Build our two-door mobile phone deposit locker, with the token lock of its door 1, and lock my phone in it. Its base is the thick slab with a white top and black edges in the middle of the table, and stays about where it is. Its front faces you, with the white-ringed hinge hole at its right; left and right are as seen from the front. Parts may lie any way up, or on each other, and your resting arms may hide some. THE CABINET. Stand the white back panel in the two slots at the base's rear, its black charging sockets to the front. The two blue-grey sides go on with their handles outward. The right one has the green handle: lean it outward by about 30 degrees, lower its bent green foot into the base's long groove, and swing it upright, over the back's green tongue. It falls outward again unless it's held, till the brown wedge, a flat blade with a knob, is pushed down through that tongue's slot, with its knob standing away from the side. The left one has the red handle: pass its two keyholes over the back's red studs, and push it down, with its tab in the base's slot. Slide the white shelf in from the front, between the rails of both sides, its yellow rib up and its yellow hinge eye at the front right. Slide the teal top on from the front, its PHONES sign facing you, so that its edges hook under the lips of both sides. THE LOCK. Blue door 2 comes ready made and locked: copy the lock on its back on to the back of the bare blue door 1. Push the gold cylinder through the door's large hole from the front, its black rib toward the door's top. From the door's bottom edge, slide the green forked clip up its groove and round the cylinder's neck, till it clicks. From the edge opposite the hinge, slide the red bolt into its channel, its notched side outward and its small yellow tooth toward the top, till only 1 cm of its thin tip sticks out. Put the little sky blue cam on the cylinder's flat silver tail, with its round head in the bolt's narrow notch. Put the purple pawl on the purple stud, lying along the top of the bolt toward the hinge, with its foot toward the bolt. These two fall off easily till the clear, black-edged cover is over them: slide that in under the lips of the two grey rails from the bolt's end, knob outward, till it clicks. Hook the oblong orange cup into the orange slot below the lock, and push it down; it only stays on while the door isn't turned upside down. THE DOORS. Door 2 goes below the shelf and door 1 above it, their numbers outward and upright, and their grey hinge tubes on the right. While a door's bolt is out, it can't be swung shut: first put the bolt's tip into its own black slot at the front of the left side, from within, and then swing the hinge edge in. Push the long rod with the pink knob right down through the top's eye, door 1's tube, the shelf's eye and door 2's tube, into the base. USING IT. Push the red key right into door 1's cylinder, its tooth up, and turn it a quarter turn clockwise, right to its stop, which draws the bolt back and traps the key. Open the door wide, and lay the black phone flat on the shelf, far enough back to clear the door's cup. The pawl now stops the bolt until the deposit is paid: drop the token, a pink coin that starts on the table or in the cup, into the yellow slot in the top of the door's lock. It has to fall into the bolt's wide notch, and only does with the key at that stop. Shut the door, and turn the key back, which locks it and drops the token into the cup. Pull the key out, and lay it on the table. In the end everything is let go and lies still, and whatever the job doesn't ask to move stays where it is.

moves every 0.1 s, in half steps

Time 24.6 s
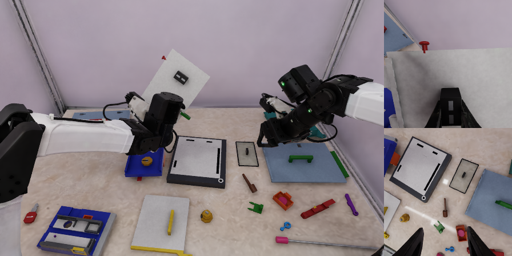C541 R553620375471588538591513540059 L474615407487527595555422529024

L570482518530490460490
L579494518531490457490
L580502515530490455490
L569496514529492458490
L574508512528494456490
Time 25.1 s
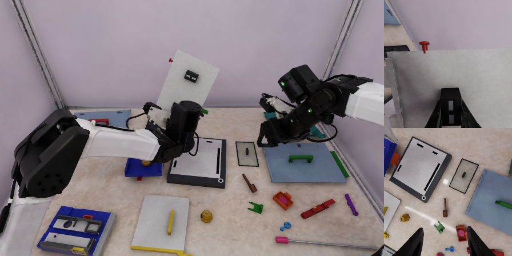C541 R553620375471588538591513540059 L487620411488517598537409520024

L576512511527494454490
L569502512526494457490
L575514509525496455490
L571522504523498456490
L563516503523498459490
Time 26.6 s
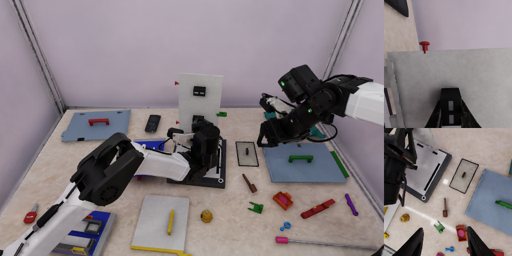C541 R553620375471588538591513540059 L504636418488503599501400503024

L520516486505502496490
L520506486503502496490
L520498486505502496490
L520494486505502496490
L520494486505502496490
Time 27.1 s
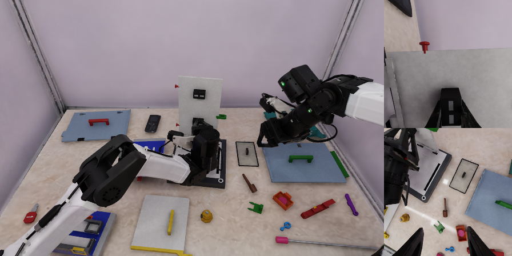C541 R553620375471588538591513540059 L504638417487503599501400503024

L520494486
L518496487
L514498491
L505500497
hold
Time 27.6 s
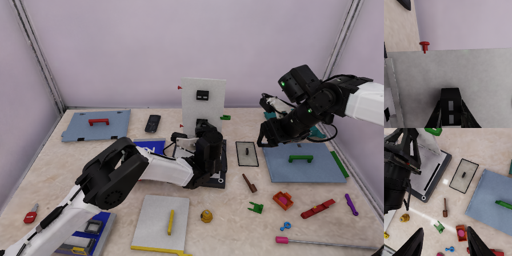C541 R553620375471588538591513540059 L507637415489501599498400501024

L495500504
L495500504
L495500504
L495500504
L497500504
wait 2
L499502503
L495502504
L495502504
L495502504
L495502504
L495502504
L495504504
L495502503
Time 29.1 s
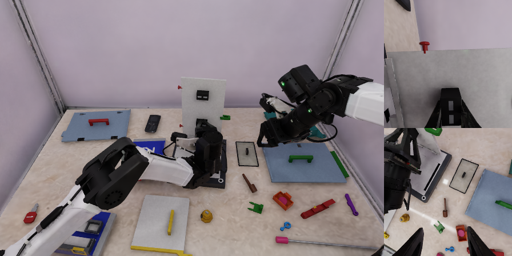C541 R553620375471588538591513540059 L507637415488501599499400501024

L495502503
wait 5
L498506501
L495512503
L495516503497500499490
L495520504
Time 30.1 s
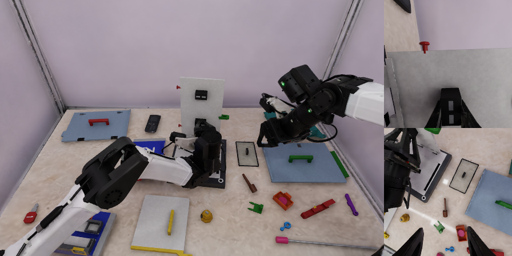C541 R553620375471588538591513540059 L506638416488501599499400501024

L497522504
L499526503
L501526502
L500524500
L500518500
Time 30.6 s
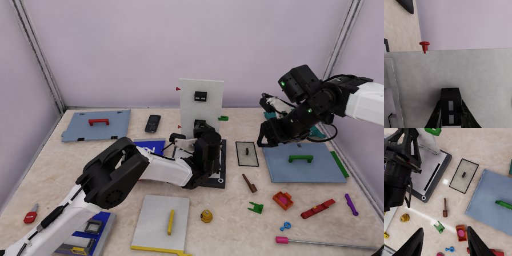C541 R553620375471588538591513540059 L506639416488501599499400501024

L500514500
L500514500
L500514500
L500512500
L500512500
L500512500
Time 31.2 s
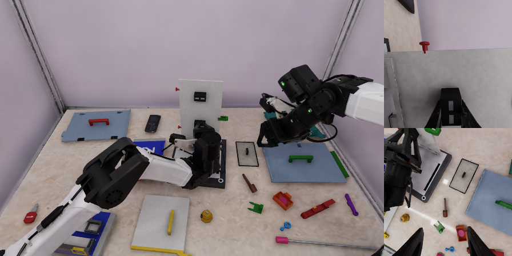C541 R553620375471588538591513540059 L505640416488502599498400501024

L500510500
L502508499
L502506499
L502504499
hold
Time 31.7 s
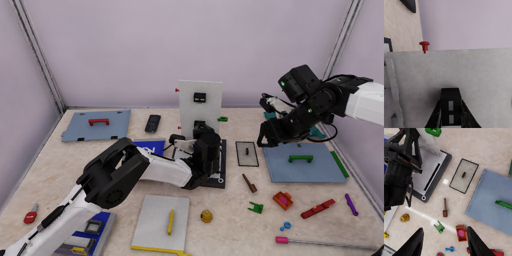C541 R553620375471588538591513540059 L505641417488502599497400502024

hold
L501500497499498503514
hold
hold
L500498500501498502491
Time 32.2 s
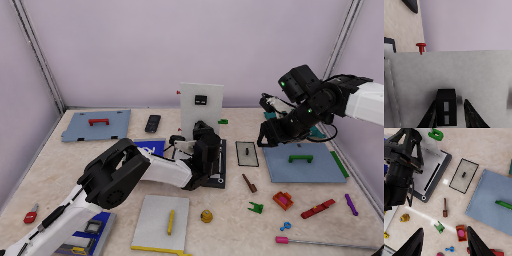C541 R553620375471588538591513540059 L505642417488502599498400502036

L500492500500500500490
L501492502500500500492
L501490502
L500488500
L502486499
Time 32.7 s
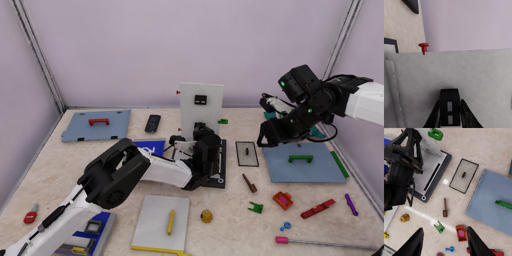C541 R553620375471588538591513540059 L505643417488503599500400503027

L502492499
L501498502
L501502502
hold
hold
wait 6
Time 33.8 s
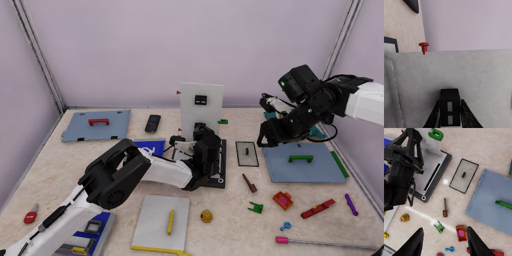C541 R553620375471588538591513540059 L505643417488503599499400502027

L500500500502500499516
L500500500502500499516
L500500500500500500512
hold
hold
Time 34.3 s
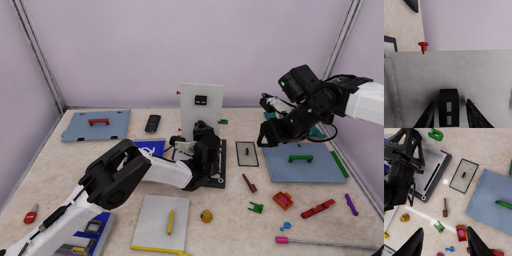C541 R553620375471588538591513540059 L506643417488502599498400501043

hold
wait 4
R494524492493498494479 L505504478
R487548482486498489479 L511504453497502504500
R484576475478498482486 L504500443496502506500
R484602466473498475500 L502492433495504509500
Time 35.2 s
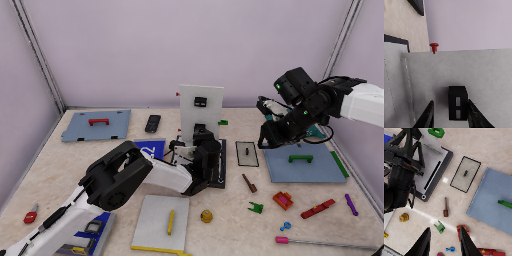C541 R551623374473590535590511541039 L505646413488503599500400503044

R489612463469500472500 L500472438495504509500
R498616457469500471500 L483460450494504516500
R500614458469500468500 L468442464494504520500
R501612455469500468500 L455428475496504524500
R503612459472500469500 L446410474494506529500
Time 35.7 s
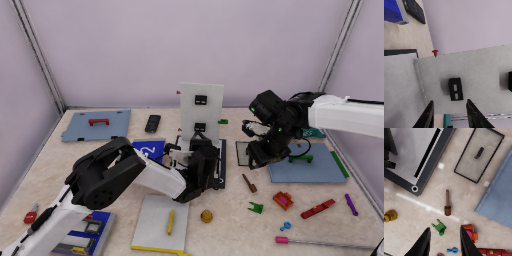C541 R547640370485597521590505542039 L501643404490508599514401509044

R508610461475502470500 L442408470493512537500
R512584468483502477500 L451430476492510530500
R515574480488504484500 L448434478491512533500
R513566490493504490500 L444440475489514538500
R512554492496504491500 L451464476489512534500
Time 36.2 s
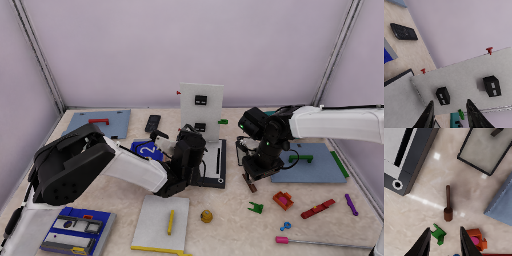C541 R547652367493599514591501542039 L492632399493512599534407513044

R513546490493502490500 L448452474488514536500
R513532490494502492500 L447444472489516538500
R515526489494502492500 L434452463484520547500
R514524487494502492500 L426444460485522549500
R515524484493502490500 L429446461485524549500
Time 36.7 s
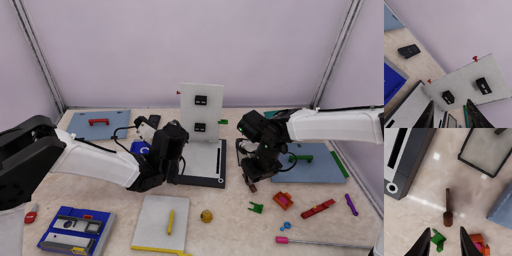C541 R547654367493599514591500542039 L481622393500518598556418515044

R515524484493502490500 L432456459484526550500
R512518488495502494500 L436468457481528553500
R508510489 L438478456479528554500
R504502494 L437484455479530554500
L436488453479530554500
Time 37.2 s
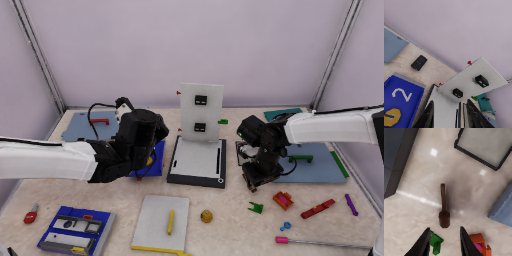C541 R549658366497599512591498541039 L469611386508527596577437511044

R499496498 L434494454479532554500
R498496501 L435496451479534554500
R498496501 L434500449478536552500
R498496501 L435502446478538552500
R498496501 L433506443477538550500
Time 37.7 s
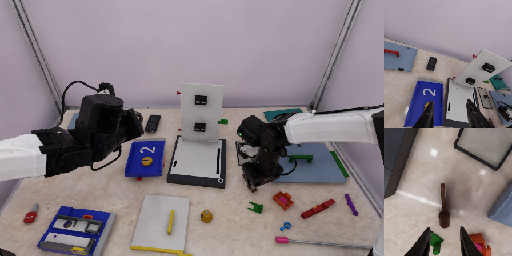C541 R549658366497599512591498541039 L456603379515538591592461501044

R498496501 L434510440475540551500
R498496501 L435512438476542549500
R498496501 L436508435477544546500
R498496501 L437500432479546541500
R498496501 L438492430479548536500
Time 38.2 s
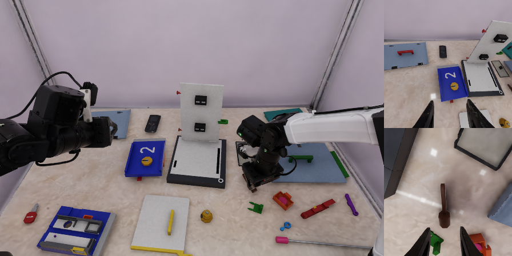C541 R549658366497599512591498541039 L442603370520555581598486485044

R498496501 L444492427482550533500
R498496501 L453496429484550527500
R498496501 L470504437486546522500
R498496501 L481506445487542515500
R498496501 L490504454492538511500
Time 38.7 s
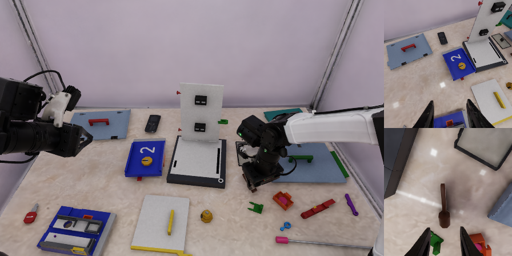C541 R549658366497599512591498541039 L431602361527566570594499465044

R498496501 L492498460494534507500
R498496501 L495494465499528503500
R498496501 L498488472500526500500
R498496501 L501488479502520499500
R498496501 L503488483503518496500
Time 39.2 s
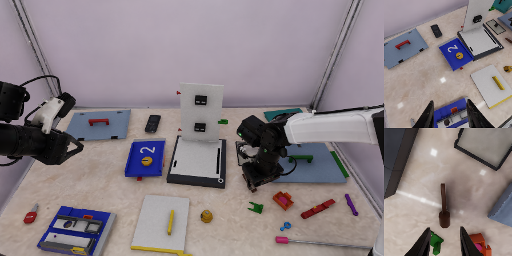C541 R549658366497599512591498541039 L428603356532570564589501454044

R498496501 L503488483503518496500
L499488483505518496500
L499488485505516496500
L503486488505514496500
L509488491505512496500
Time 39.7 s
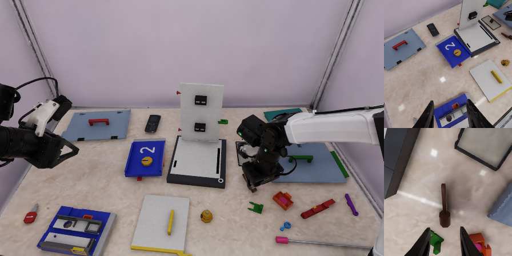C541 R548657366496599512591498541039 L426604354535571561586502449044

L511488495505508496500
L510486498504506494500
L508486498504504494500
L508486498504504494500
L506486499505504496500
